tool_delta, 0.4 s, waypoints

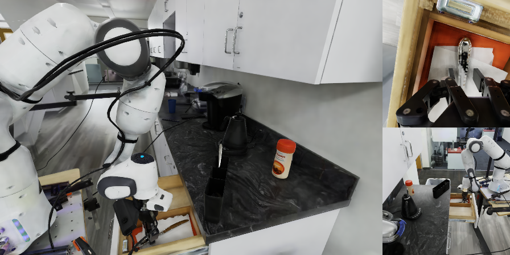R -143 643 500, 0 100 0, -54 0 84, 37. Camera 522, 1 37 93, 100 -2 0

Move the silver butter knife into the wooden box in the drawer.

R500500449500501500499
